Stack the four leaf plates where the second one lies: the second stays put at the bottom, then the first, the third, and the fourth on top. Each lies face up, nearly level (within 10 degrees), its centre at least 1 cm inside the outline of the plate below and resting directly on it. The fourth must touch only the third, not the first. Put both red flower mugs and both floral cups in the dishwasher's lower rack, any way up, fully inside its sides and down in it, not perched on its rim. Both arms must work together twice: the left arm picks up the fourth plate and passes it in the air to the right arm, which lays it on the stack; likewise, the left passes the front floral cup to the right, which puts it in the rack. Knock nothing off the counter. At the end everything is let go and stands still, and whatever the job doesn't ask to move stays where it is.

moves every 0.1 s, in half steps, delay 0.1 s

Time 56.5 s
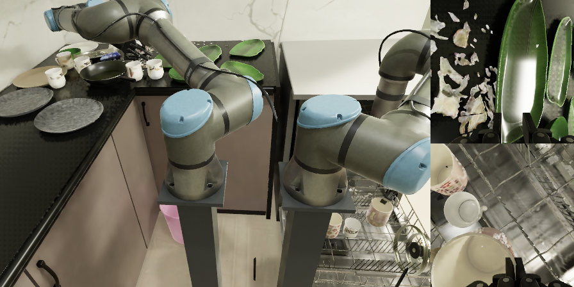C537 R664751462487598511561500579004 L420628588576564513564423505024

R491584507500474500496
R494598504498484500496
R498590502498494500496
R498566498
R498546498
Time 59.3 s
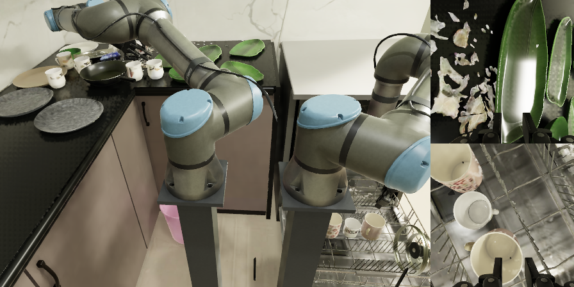C537 R657748462482598505555506583026 L420628588576564513564423505024

R423360512489508511500
R423360510489510511500
R423360510487508511500
R423360512487510509500
R421360512487508509500
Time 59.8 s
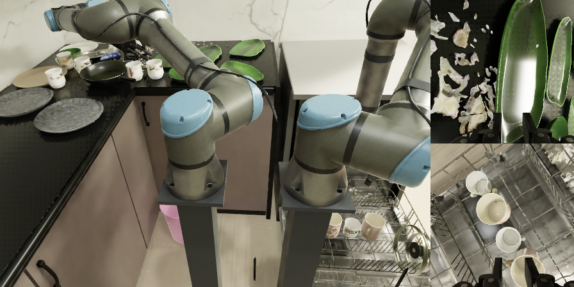C537 R639716464473596496559519578026 L420628588576564513564423505024

R421360512489508509500
R423360510489508511500
R423360510487510511500
R421360510487510511500
R421360512487508509500
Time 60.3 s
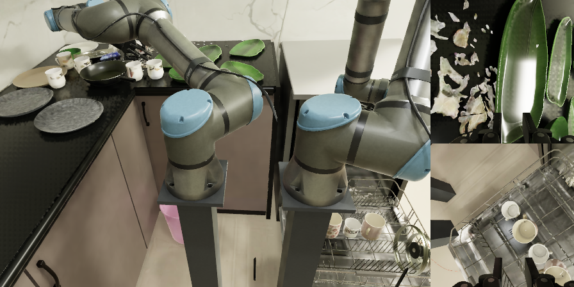C537 R621684466465593489563532571026 L420628588576564513564423505024

R421362510489508511500
R421360510489508511500
R421362508489510511500
R421360510487508509500
R421362510487508509500
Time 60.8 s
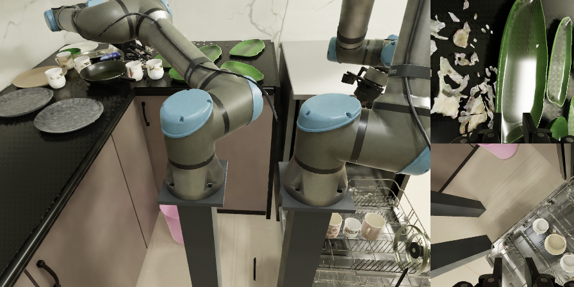C537 R603653468456588483564544563026 L420628588576564513564423505024

R421362516487508511500
R420364522487510511500
R416374546487510511500
R413384564485510511500
R415412596485512513500
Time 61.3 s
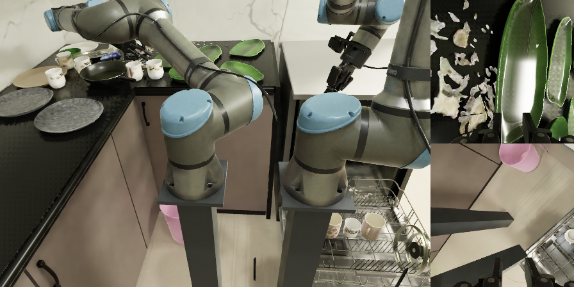C537 R584623476447582477564556553026 L420628588576564513564423505024

R417432612485512513500
R426466633487510513500
R434484637487508513500
R439500646487508511500
R441502646487510511500
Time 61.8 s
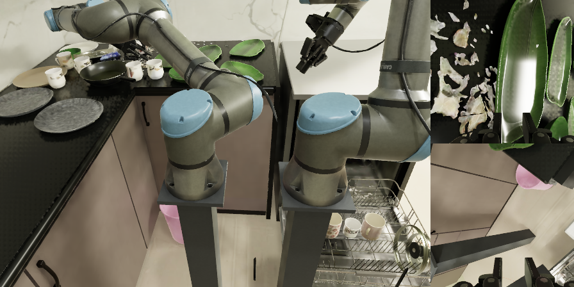C537 R568614505437573474561568541026 L420628588576564513564423505024

R441504646487510511500
R443506644485510511500
R441506646485508511500
R441506646487508509500
R441510642487508509500
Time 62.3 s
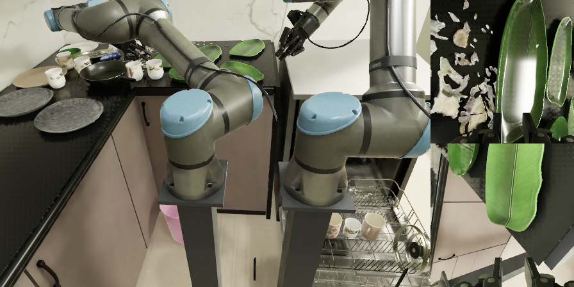C537 R555615539429564471558576529026 L420628588576564513564423505024

R442512638487508509500
R451542599491506509500
R457568561494504506500
R472572520
R481554509
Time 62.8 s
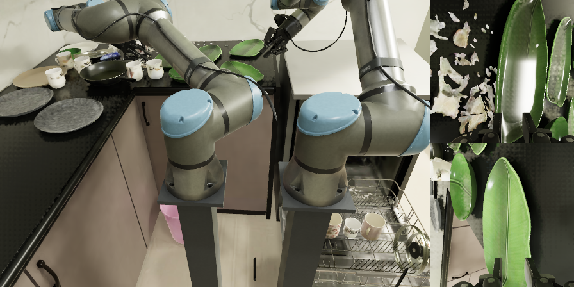C537 R544625559425559470555581521026 L420628588576564513564423505024

R492528497
R496514498
R498504498
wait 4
R490514497
R481526493
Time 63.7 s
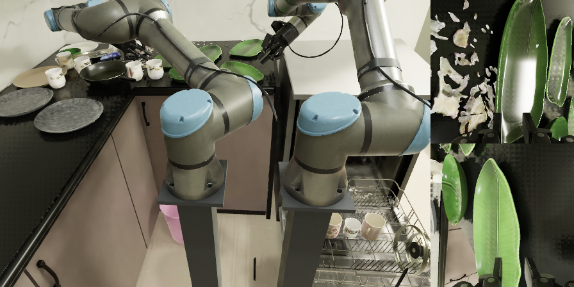C537 R543628559425559470555581521026 L420628588576564513564423505024

R477530490
R481526491
R481514493
R477506492
R477500492
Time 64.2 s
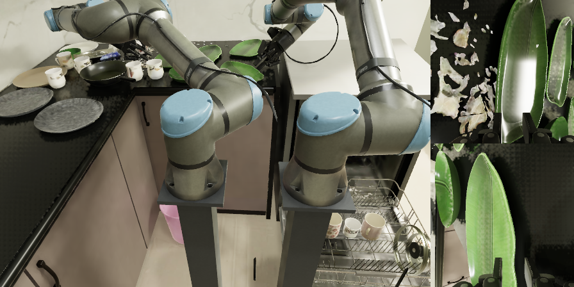C537 R538634557425559470555581521026 L420628588576564513564423505024

R479496492
R484498493
R486498495
R492498497
R496498500
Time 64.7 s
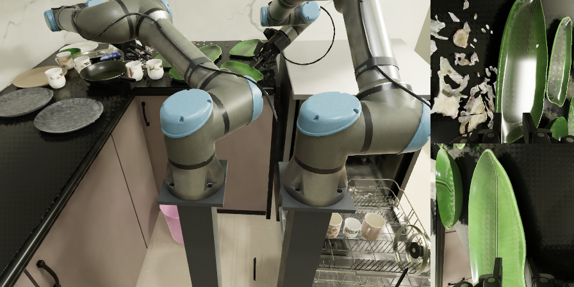C537 R535634556425559470555581521026 L420628588576564513564423505024

R500498500500498500486
R500498500500498500486
R500498500500498500480
R500498500500500500493
R500498500500500500488
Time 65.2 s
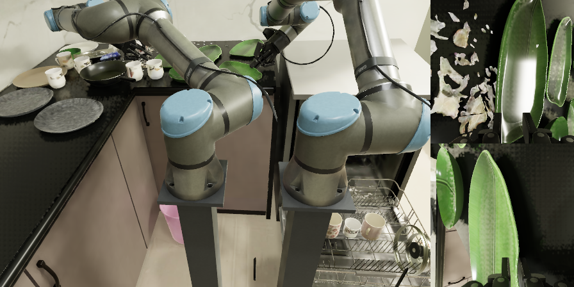C537 R534634555425559469555581521006 L420628588576564513564423505024

R500498500502500500493
R500498500502500500494
hold
hold
hold
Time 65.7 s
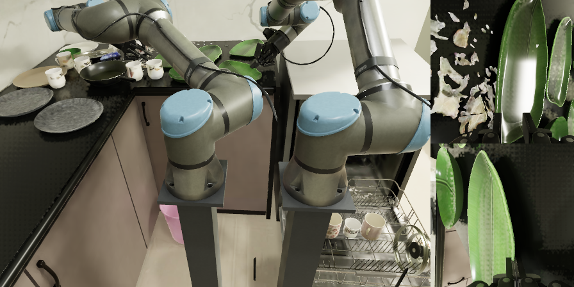C537 R534634555425559470555581522004 L420628588576564513564423505024

R500476502498500504497
R500456502497500508497
R498422504495502516497
R498408506495504518497
R477416540495520516497
R458440573497534510497
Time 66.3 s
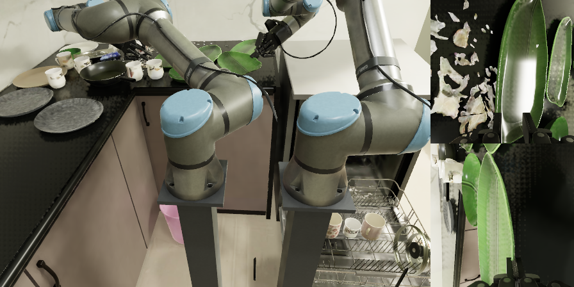C537 R533619557418550470547587517003 L420628588576564513564423505024

R438472608498552502497
R429490617498556496497
R450500580498540496497
R450502580498540498497
R445510592498546496497
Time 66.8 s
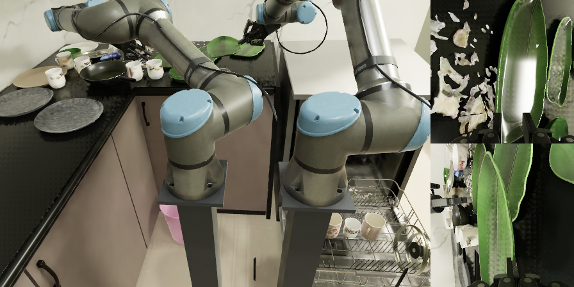C537 R521614579414550500550586500002 L420628588576564513564423505024

R436512608498554496497
R445510594498546496497
R463508565498532498497
R470506546498522498497
R487506519500510500497
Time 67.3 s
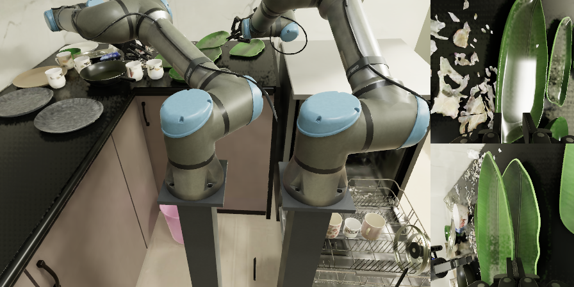C537 R510615598420553528550585482002 L420628588576564513564423505024

R493506508
R500506500
R500508498
R500508498
R500504500
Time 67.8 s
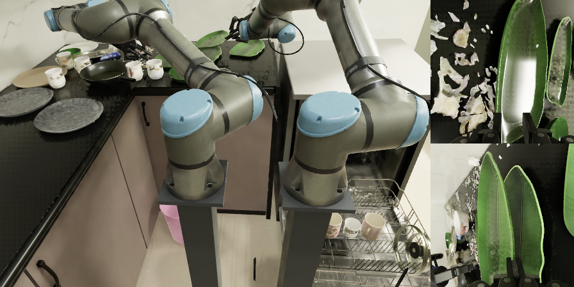C537 R509616599420553530550585482002 L420628588576564513564423505024

hold
hold
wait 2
R484516505
R467534510
R451550514498500502497
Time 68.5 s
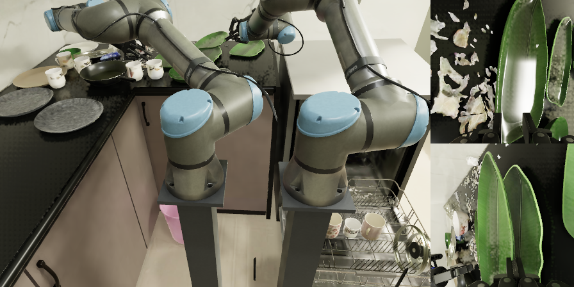C537 R507619600420553530549585481002 L420628588576564513564423505024

R447554514
R463550511
R480544504
R494536502
R496534500
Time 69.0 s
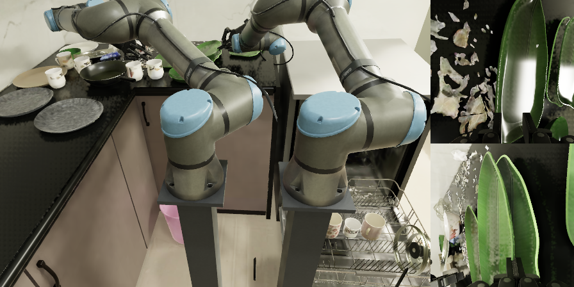C537 R500629602420552529549585481002 L420628588576564513564423505024

R498520500
R498508500
hold
hold
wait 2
R500500500500500502521
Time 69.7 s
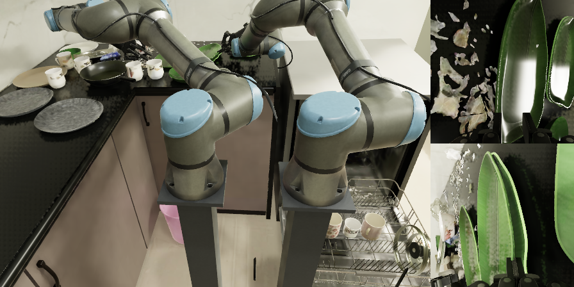C537 R499632602420552529549585481002 L420628588576564513564423505024

R500498500500500502521
R521496494500500502521
R543496485500500500510
R560468478
R560438480
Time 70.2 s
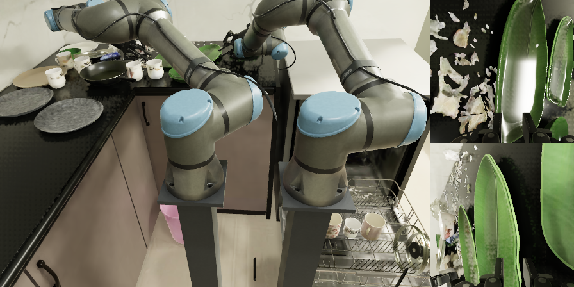C537 R505631600420552529548585480024 L420628588576564513564423505024

R547430483
R535444489
R517470493
R510484499
R502496500
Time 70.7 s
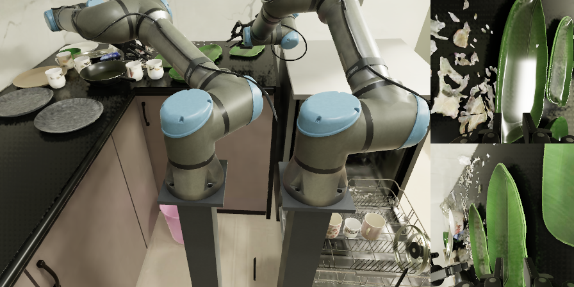C537 R512621598420552529548585481024 L420628588576564513564423505024

R502496500
R500494500
R500494500
R500496500
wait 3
R524498506
R545496513500502498500
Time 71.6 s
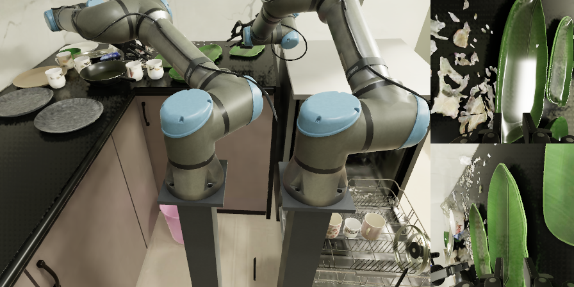C537 R513621598419552529548586481024 L420628588576564513564423505024

R590490527500506494500
R616492535498508494500
R641486543499508492500
R645486545498508494500
R645496545497508492500
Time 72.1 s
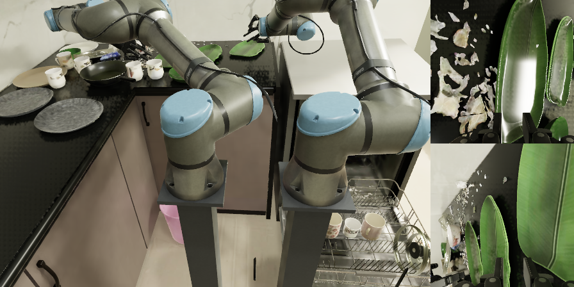C537 R539617606424556533551583478024 L420628588576564513564423505024

R643500545496510494500
R601534538498506494500
R564568529498504496500
R519576517
R503560510
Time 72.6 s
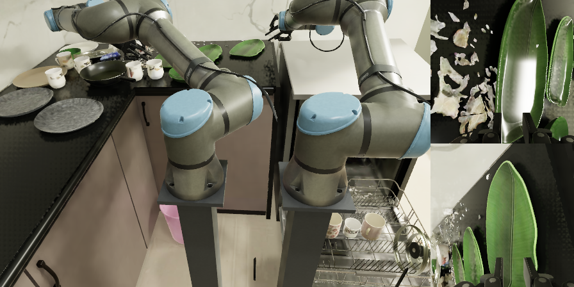C537 R560624614427559536553581474024 L420628588576564513564423505024

R494534502
R494518500
R498508500
R498504500
R498504500
